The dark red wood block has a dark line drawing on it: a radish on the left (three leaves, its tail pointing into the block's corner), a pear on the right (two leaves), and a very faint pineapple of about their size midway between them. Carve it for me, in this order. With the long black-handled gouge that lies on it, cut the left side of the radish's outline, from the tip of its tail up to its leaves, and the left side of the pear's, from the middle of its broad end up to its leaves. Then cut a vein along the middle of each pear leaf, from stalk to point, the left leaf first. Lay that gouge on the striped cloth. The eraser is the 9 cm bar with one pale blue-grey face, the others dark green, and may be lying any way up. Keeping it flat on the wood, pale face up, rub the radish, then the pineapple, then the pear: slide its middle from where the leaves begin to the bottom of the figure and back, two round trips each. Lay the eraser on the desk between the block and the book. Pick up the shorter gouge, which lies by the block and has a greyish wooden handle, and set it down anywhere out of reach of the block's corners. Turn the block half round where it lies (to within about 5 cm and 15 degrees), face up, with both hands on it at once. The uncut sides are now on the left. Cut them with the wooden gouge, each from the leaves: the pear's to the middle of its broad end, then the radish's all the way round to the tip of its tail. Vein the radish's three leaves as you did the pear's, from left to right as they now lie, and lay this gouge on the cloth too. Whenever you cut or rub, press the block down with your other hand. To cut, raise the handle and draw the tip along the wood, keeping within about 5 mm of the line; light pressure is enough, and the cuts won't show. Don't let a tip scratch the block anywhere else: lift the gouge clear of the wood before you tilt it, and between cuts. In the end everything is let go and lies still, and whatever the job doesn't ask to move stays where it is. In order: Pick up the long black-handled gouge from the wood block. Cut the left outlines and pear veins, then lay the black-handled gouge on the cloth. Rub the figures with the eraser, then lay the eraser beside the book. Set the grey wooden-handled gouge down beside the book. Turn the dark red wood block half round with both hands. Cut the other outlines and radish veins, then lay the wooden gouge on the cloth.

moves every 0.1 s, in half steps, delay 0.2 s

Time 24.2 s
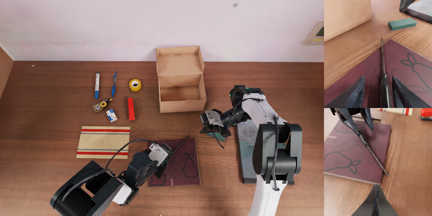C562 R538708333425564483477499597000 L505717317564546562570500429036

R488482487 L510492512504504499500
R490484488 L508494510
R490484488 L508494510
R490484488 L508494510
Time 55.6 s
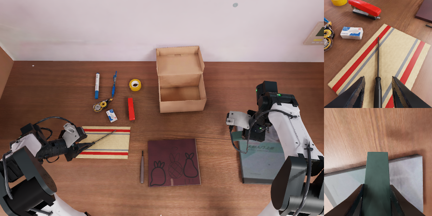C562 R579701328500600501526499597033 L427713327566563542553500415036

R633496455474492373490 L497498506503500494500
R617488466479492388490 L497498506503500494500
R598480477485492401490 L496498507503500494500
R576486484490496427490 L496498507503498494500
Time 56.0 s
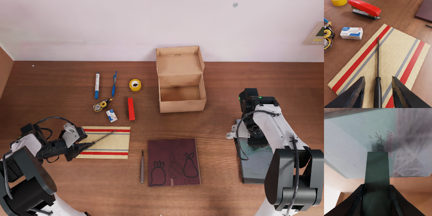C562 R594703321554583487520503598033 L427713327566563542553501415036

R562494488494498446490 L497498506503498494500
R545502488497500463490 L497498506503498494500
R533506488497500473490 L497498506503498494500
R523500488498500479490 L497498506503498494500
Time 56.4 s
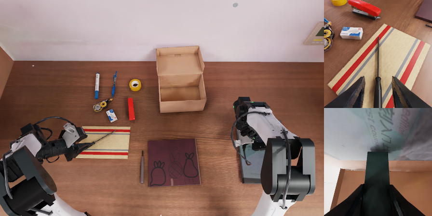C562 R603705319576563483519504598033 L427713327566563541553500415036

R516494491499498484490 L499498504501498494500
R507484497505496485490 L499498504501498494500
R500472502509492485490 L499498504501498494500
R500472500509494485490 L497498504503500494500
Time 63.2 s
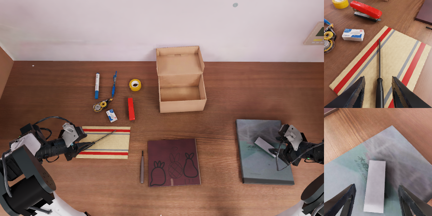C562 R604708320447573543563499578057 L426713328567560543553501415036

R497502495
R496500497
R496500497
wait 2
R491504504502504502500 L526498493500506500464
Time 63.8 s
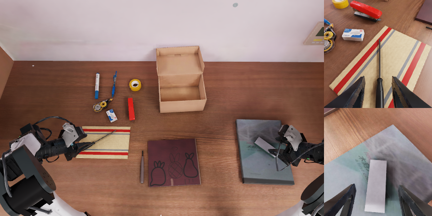C562 R603708320447573543563500578057 L426713328567560543553501415036

R486510511505508505500 L554496486500514498464
R478540510502512511500 L591498483498528498488
R472562509498514518500 L624498482500540498500
R480556500497512518500 L644506481502548498500
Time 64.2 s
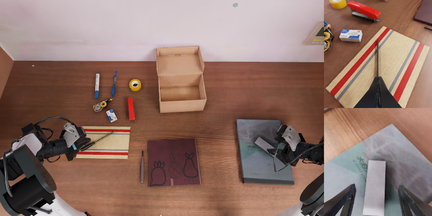C562 R603710321449573546564497577057 L429713327569560540551499414000

R489548496495510517500 L653514479501552496500
R493536495495506513500 L653506491505552497500
R495528495496502509500 L648500503507552497500
R498518498498502508460 L648500503505552495500
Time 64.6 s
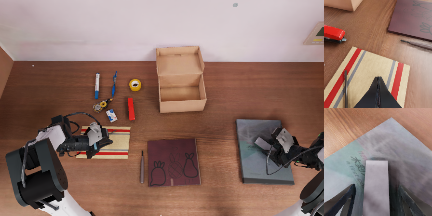C562 R601717321449571549568498574057 L452715325578560519526496403000

R502510502499502506460 L648498503505552493500
R501506504501502504464 L639502499504548491500
R505502505501502504469 L627504496502544490500
R507498507502500502469 L583522492502528490500
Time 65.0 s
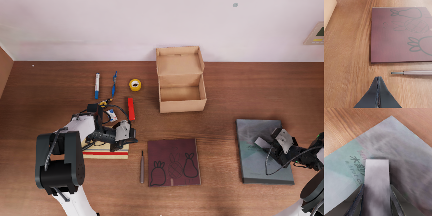C562 R601718321449571549568499573033 L476716326580559495495499400000

R506494509502500502469 L545536488502516490500
R509476514504500499490 L522538482498508491500
R509458516 L513532476496504491500
R475448501502494500490 L511518476497504493500
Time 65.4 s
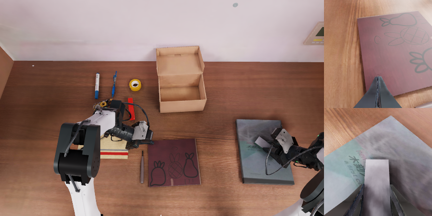C562 R601718321449571549568498573033 L489720325580557482480498402000

R443442489502490502490 L511508476497504495500
R402460481502480500490 L507494485500502498500
R373488471500476500490 L502486492504500503500
R358504468498472502490 L502486490
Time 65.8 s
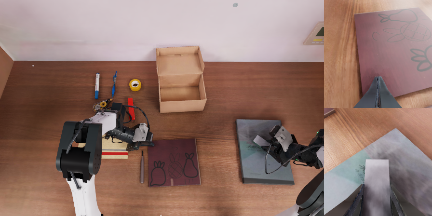C562 R595711321447571547565498576033 L489723324580556481479497402000

R358506468497472504490 L502486490
R359502470497474504490 L504486493
R359502470495476503490 L504486493
R358500468493476503490 L504486493
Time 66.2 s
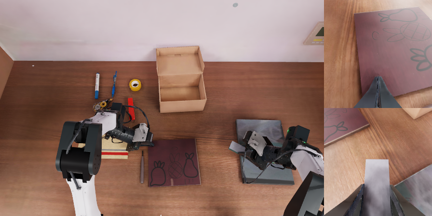C562 R571710316440571536549497587033 L489723324580557482480497402000

R360502466491478504490 L504486493
R362504467491480504490 L504486493
R362504467489482504490 L504486493
R358502474489482502490 L505488495
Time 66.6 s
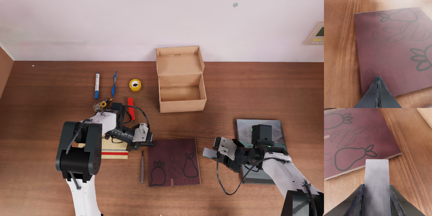C562 R545710311434571525531495595033 L489723324580557482480497402000

R356498486489482502490 L505494495
R357502482488482500490 L505498495
R356506484490482498490 L503500494
R373514493494488497490 L503500496
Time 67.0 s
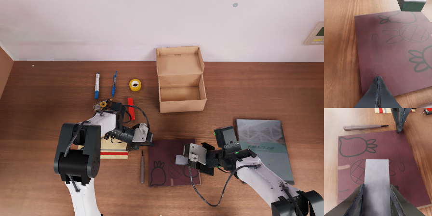C562 R520710306430570512513495599033 L489721324580558483480499402000

R391526503494492497490 L503498496
R429534517494500497490 L505498497
R455534524496504497490 L505498497
R473522525498506498490 L503500496
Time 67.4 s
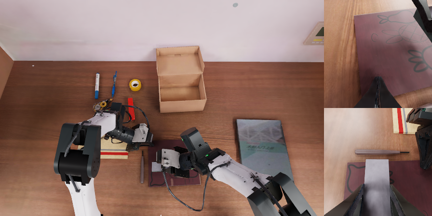C562 R499713302429571502501497600033 L489722324580558483480498402000

R475514526502506498490 L503498496
R479506522 L503498496
R486502520 L503498496
R497502518498500502490 L503498496
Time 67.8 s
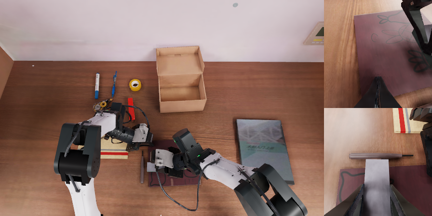C562 R495717303430572503503498600033 L489722324580558482480498402000

R500500518 L503498496
R499500516
R497498514
R495498513
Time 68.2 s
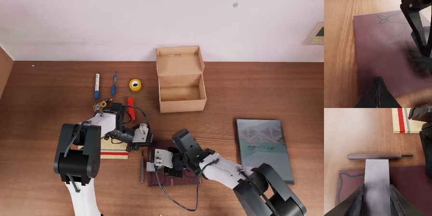C562 R495717303431572503503499600033 L489721323580558482480498402000

R495498513
R495498515
R495498515
R494500511
R495500507
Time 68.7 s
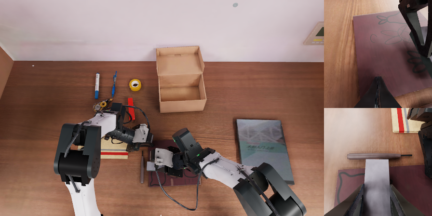C562 R495717304430572503503499600033 L489721323580558482479498402000

R496502507
R496500507
R496500507
R496500507
R496500509
R496500509
R496500507
R497502506
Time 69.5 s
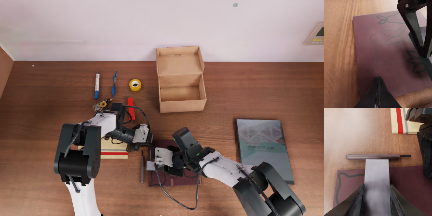C562 R495717304430571503503499600033 L489721323580558482479498402000

R497502506
R497502504
R497500504
R497500504
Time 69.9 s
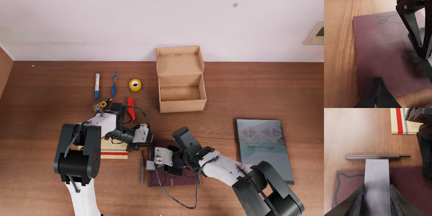C562 R495717304430571502503499600033 L489721323580558482479498402000

R497500504
R497500504
R499500504
hold
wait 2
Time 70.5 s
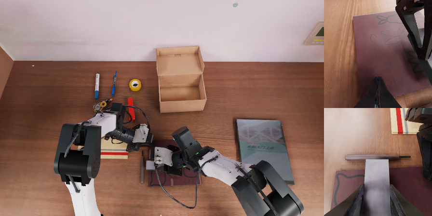C562 R495717305430571502502499600033 L489721323580558482479498402000

hold
R507520493496500501490 L493518517502498498500
R514542482492502500490 L483536533505496497500
R514546480492502498490 L476558508494498509500
R518546471491500496490 L472580476482502521500
R515530476495502495490 L475570473486504522500
R512520482500502492490 L476568475488506520500
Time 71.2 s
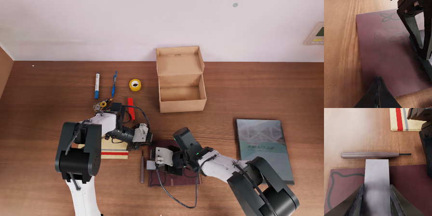C562 R495721305429570502503500600033 L489723325581557484480501402000

R513522454496502491490 L476566477486504520500
R516524428494500491490 L474566477484502521500
R519524394492500490490 L474566477486502520500
R520524369489502492490 L474568477488504520500
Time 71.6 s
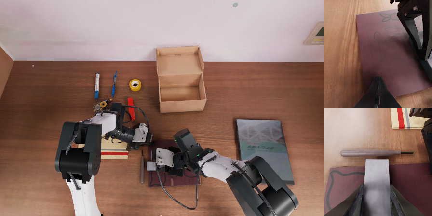C562 R495721304428570503502498600033 L489723325581557484480501402000

R523526382490504490490 L476566477486502520500
R525526403488506489490 L476566477484502521500
R521520476496510489490 L474566477486502522500
R515516527500514490490 L474566479488504520500
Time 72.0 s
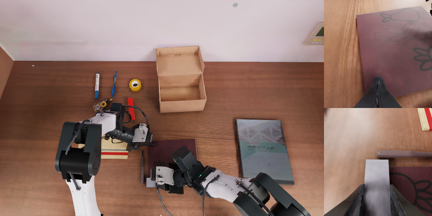C562 R495721288428569501500498600033 L489723325581556484480501402000

R515514560502512490490 L474568479486502522500
R513514580502510490490 L476566479486502522500
R514516586506508491490 L476566479486502522500
R512516586508504491490 L474566479488504520500
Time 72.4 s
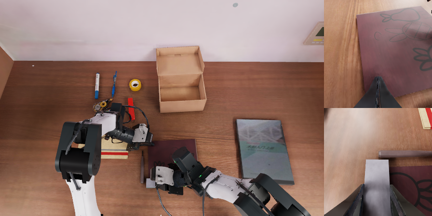C562 R495721290428570500502501600033 L489723325581556484480501402000

R513518568506504491490 L474568479486502522500
R514516554506502491490 L474566479486500522500
R515520487500500490490 L474568479486502522500
R514522431496498491490 L474566477488504522500
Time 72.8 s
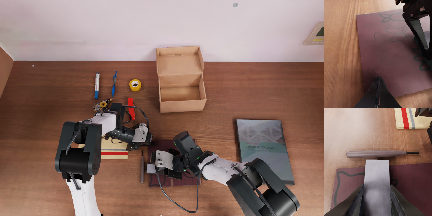C562 R495721303428570502503501600033 L489723325581556484480501402000

R519524394494500491490 L476566477486502522500
R522524366492500490490 L474566479484500521500
R522524378490502490490 L474566479486502522500
R523524403490504490490 L474568479488504522500
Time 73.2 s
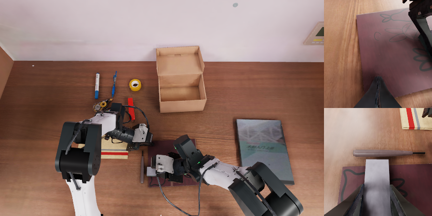C562 R495721297428570502501498600033 L489723325581556484480501402000

R519520475496510491490 L476568479488502522500
R515514529502514492490 L474566479486500522500
R514514562502512492490 L474566479486502522500
R512514582502510490490 L474566477488504522500
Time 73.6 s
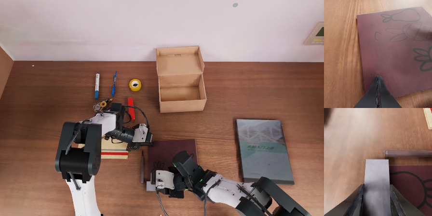C562 R495721286428570500500499600033 L489723325581556483480501402000

R513514588506508491490 L474566479486502522500
R512516586508504491490 L474568479486500522500
R513516568506504491490 L474566479488502522500
R512516551506502491490 L474566477488504522500
